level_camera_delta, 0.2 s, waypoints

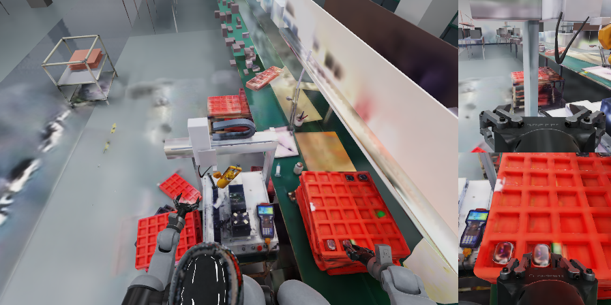R 503 998 296, -1 79 62, 100 0 1, 34. L -244 1091 610, 19 26 95, 98 0 -20, 102. Camera 1282, -2 76 64, 100 2 0

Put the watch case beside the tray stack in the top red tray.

R501502500500500500504
